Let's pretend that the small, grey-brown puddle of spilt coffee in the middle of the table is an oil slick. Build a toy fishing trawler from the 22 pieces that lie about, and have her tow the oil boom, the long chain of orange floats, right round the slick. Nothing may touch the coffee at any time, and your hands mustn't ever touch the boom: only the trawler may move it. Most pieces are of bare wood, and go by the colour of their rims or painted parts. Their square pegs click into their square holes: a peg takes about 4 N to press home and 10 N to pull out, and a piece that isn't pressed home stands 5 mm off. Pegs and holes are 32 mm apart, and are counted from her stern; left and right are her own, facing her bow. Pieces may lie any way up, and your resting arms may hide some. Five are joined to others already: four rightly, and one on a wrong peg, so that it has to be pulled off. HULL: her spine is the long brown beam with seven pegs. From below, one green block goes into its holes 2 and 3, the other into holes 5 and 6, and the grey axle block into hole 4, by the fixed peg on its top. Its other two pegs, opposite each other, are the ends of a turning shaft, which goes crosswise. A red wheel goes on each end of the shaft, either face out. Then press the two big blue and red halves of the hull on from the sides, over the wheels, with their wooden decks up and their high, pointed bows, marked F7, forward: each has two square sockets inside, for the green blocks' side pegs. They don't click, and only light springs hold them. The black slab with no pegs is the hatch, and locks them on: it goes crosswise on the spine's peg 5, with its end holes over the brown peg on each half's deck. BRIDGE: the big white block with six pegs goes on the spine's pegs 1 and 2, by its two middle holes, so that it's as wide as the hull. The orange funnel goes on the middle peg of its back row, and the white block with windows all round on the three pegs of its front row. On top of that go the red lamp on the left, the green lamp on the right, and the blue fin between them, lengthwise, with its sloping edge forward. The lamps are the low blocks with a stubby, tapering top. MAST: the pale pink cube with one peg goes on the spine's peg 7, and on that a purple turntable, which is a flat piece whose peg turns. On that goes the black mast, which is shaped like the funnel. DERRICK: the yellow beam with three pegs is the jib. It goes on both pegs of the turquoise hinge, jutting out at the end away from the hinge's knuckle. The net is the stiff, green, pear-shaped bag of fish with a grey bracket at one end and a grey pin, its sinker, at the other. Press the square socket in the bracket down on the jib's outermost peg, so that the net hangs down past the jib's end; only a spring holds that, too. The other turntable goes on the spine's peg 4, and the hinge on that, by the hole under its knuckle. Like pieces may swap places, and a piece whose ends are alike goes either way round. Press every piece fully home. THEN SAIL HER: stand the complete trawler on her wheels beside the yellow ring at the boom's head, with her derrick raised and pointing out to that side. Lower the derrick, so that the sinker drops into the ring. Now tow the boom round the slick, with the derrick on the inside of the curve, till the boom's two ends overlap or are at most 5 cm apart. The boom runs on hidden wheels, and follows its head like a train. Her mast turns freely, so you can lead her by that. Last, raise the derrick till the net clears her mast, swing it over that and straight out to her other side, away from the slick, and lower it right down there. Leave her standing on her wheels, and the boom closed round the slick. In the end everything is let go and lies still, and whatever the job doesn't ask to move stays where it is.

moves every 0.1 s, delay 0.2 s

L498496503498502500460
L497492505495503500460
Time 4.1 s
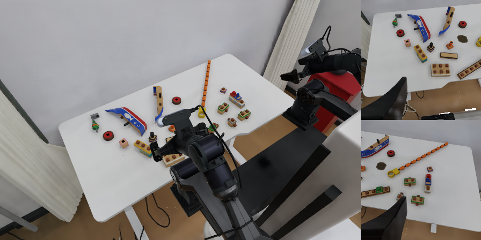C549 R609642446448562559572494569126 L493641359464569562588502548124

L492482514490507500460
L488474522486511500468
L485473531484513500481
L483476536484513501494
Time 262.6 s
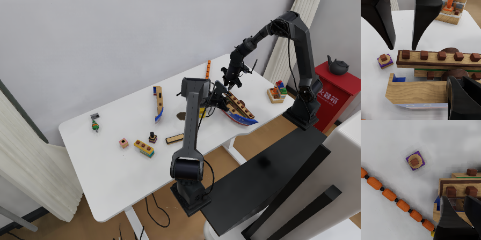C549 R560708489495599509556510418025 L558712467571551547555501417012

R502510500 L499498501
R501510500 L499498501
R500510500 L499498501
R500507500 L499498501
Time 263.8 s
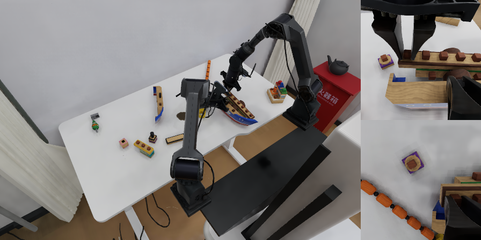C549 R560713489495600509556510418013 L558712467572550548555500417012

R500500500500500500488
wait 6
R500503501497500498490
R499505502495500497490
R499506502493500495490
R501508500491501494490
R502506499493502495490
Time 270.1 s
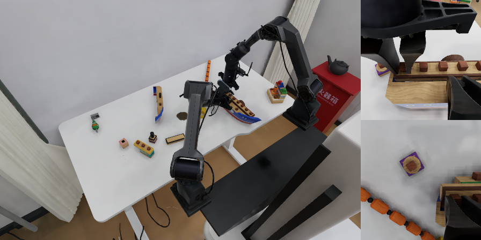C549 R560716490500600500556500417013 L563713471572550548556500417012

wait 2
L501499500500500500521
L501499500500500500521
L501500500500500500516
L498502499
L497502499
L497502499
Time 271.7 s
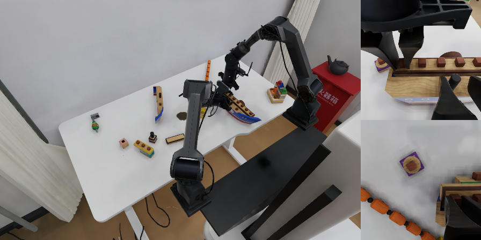C549 R560716490500600500556500417013 L561712469572551548556499417032

L495489497
L500493499
R500500500500500500521 L502494499
R500500500500500500521 L502494499
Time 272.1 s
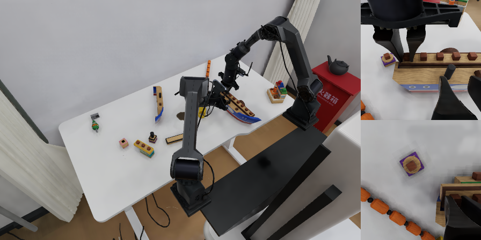C549 R560716490500600500556500417013 L556709466571551548556499417032

R500500500500500500515 L502494499
L502495500
L501497500
hold
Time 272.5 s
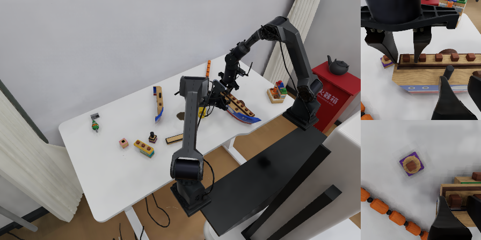C549 R560716490500600500556500417032 L556708466572550548556499417032

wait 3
R500492500
R500486500
R500482500
R501486499
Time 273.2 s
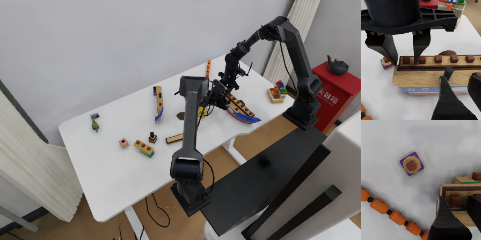C549 R559715490500600500556500417032 L557708466572549548555500417032

R502488498
R502489498
R502489498
R502488498
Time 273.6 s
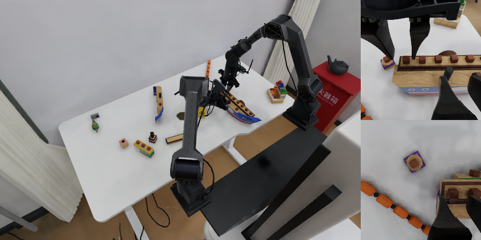C549 R559711491500600501556501417032 L557708466572549548555500417032

R502488499
R502488498
R502491498
R501494499
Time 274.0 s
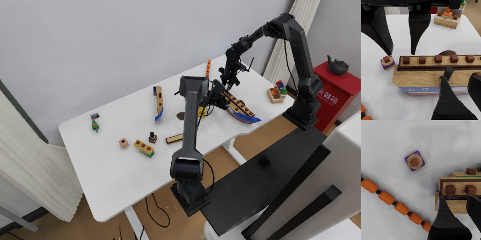C549 R559708491500600501556501417032 L557708466572549548555500417032

R501496499
R501497499
R501497499
R501497499
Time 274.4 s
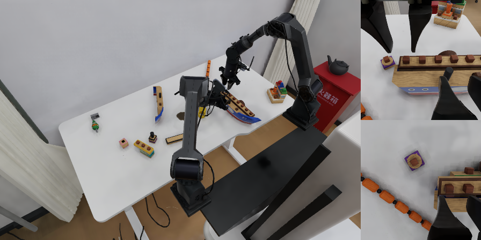C549 R559707490500600501556501417032 L557708466572549548555500417032

R500497499
R500498500
hold
hold
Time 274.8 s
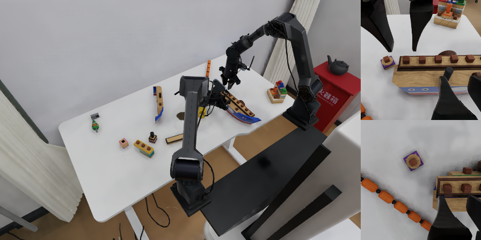C549 R560707490500600500556500417032 L557708466572549548555500417032

hold
L493494505501498502500
L486489509501495503500
L476483514502491505500
L468480517502488506500
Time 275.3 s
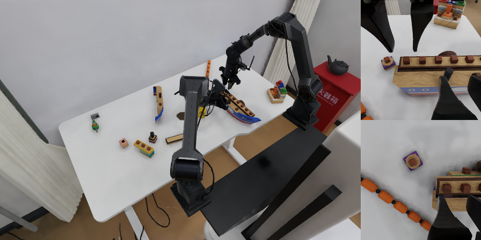C549 R560707490501600500556500417032 L556707466572549549556500417032

L467481517502488506500
L465480516502488507500
L464480514501487507500
L462479513501487507500
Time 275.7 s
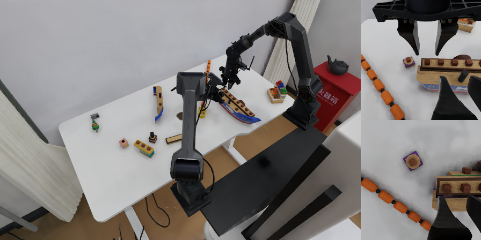C549 R560707490501600500556500417032 L548699472564551558565506424032

L472486509500490505500
L471486507500490505500
L468484505500489506500
L462480506500487507500
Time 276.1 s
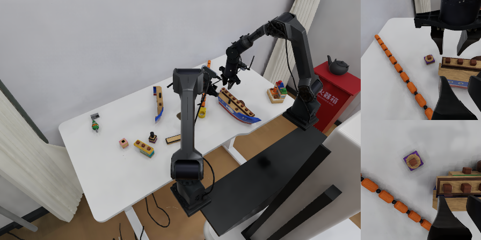C549 R560706490501600500556500417032 L538692475554552565572510432032

L470485505500490505500
R494501500499501501491 L469485503500490505500
R488502499499502503491 L467484501500489505500
R484503498498502504495 L461480500499487506500
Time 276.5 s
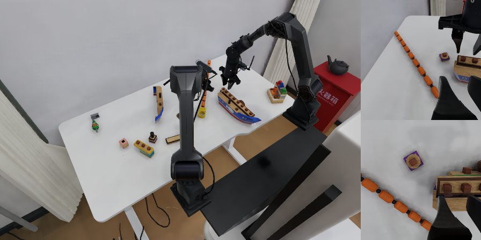C549 R559706490500600500556500417030 L528685477543554572579515441032

R489506497498501502500 L470485501499490505500
R480508496497501505500 L469485498499489504500
R470509496496502508500 L467484495499488504500
R460509495495503511500 L461481494498486504500
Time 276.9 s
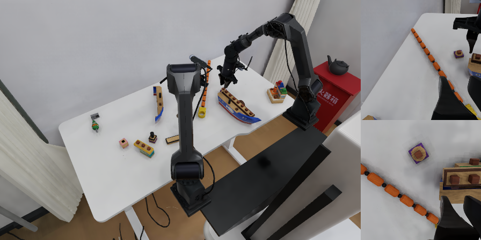C549 R555706491496600499553502416024 L519678477532555577584520450032

R470508496496502508500 L470486496499490504500
R468507496496502509500 L470486494498489503500
R464507496496503510500 L468485490498488503500
R457507496496504512500 L463482487498487504500
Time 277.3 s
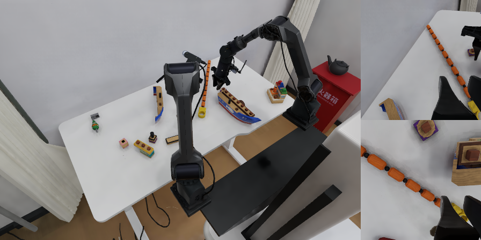C549 R544708489486599494550502414024 L509672476521556580589523460032

R467506497497503509500 L470486491498490504500
R467505497497502509500 L471486489498490504500
R463505498497503511500 L469485485497488503500
R457505497496504513500 L465483481497487503500
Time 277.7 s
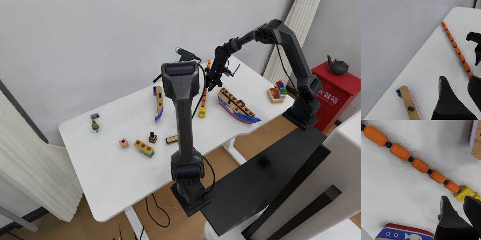C549 R534708487477597490547502412024 L500666473511557582592525470032

R467505497497503510500 L472488486498489502500
R466503497497503510500 L473489484497489502500
R463502498497504511500 L473488481497489502500
R457501498497504513500 L469486477497487503500
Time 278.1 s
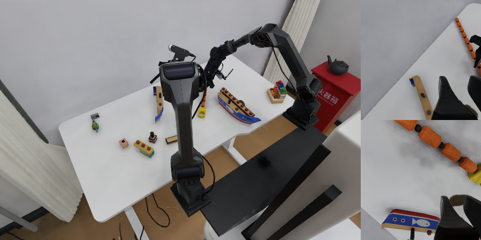C549 R522709486465593487543503410024 L492660469500558582594527480032

R467502498498503510500 L475490483497490502500
R467502498498504510500 L481494486497492501500
R463501498497505512500 L485496488498493500500
R457499498496506514500 L485496488498493500500
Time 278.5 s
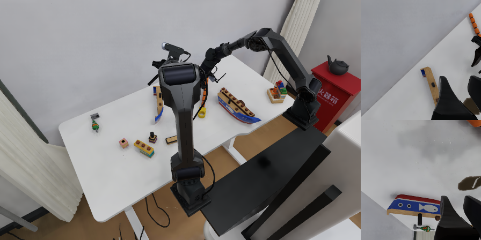C549 R508708485452586484539504408024 L483654463490559580595530491032

R470500499498504510500 L488498491498495500500
R470499499498504510500 L492500495498496500500
R466498499497505512500 L495502497498497500500
R462497499497506513500 L496502498
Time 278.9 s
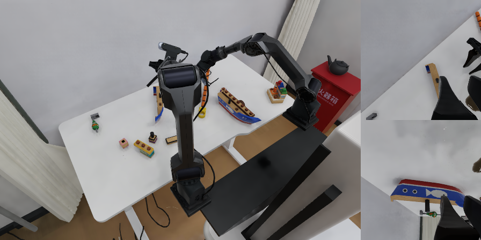C549 R497707483440578483534505406024 L480653460486559579595529495032

R459495497496507515500 L497501498
R459494497495507515500 L497501498
R464494498496507514500 L498501499
R470495499496506512500
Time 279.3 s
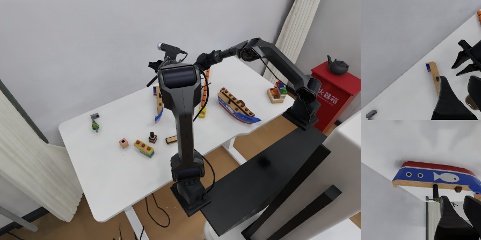C549 R484705482428567483527505404024 L480653459485560578596529497032

R475496500497506510500
R480497500497505508500
R484499501498505507500
R487500501498504505500
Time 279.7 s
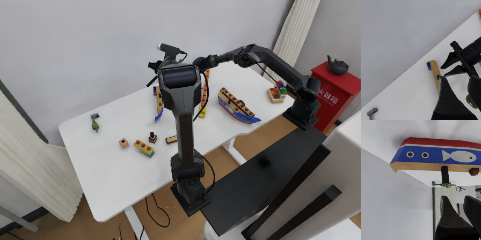C549 R474702481418556484521503402024 L479653459484561578596529497032

R490501502499504504500
R491502501499503503500
R491502501499503503500
R491502501499503503500
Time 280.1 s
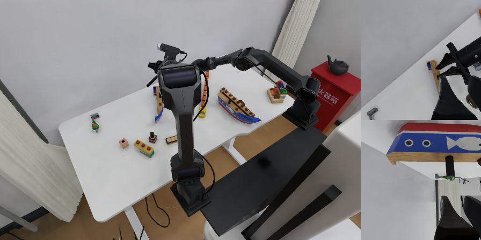C549 R470701481415550485518502402024 L479653459484561578596529497032

R492502501499503503500
R495503502499503502500
R498504502
R500505502
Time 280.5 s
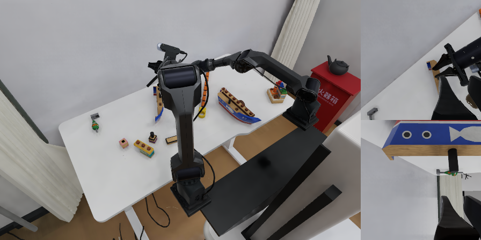C549 R466700480412546486516500401024 L479653459484561578596529497032

R500505502
R500506502
R501506502
R501505501
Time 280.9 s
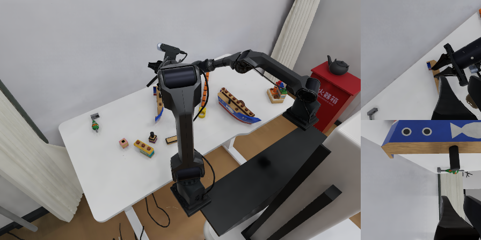C549 R466699480412545487515500401024 L479653459484561578596529497032

R500504501
R500503500
R501502500
hold
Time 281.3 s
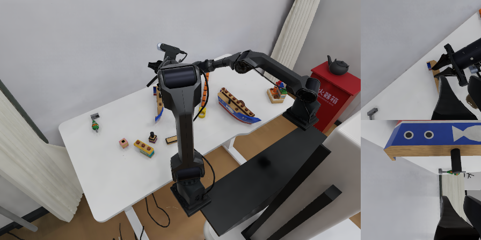C549 R466700481412545488514501401024 L479653459484561578596529497032

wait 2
R500507500
R500514499
R499520499
R499521500
R499517500
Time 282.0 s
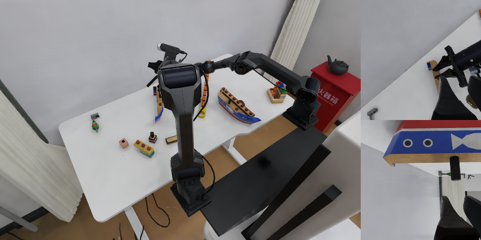C549 R466703481412546488514500401024 L479653459484561578596529497032

R499512500
R498509500
R498507500
R498507500
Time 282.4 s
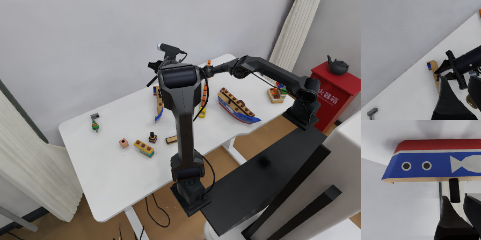C549 R467710480412546488514500401024 L479653459484561578596529497032

R499507500
R499507500
R499504500
R499502501
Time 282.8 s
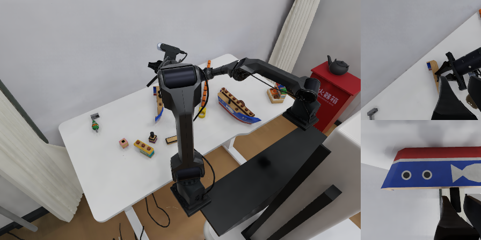C549 R466713480412546488514500401024 L479653459484561578596529497032

R498499501
R498498501
hold
R500500500501500501476
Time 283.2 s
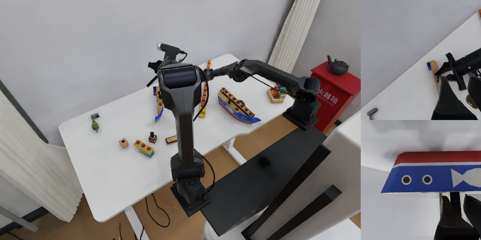C549 R466714480412546488514500401024 L479653459484561578596529497032

R500501500500500500476
R500501500500500500489
R500501499500500500489
R500501499500500500489
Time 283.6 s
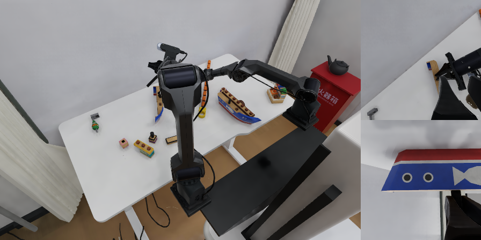C549 R466713481412545488514501401012 L479653459484561578596529497032

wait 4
R501492500
R501484499
R509472509503499500490
R515459520505498500490
R521457529507497501490
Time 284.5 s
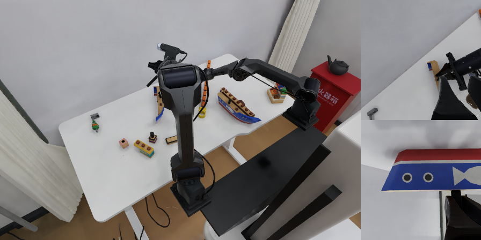C549 R467713480412547488514501401012 L479653459484561578596529497032

R525460537508497502490
R529468538509496501490
R522478526506496501490
R523479521505495500490
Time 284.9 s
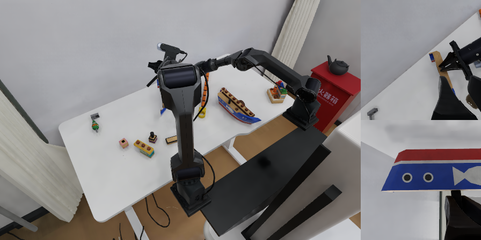C549 R473704488413549489516507401012 L479653459484561578596529497032

R526477521506494500490
R531475523507494500490
R524477520506495501490
R526478520506496501490
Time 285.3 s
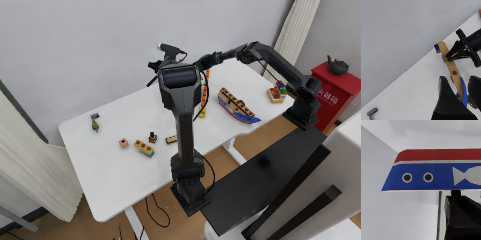C549 R481701495415551489520512403012 L479653459484561578596529497032

R530477518506495501490
R535476519506494500490
R527479516505495501490
R529479516505495500490
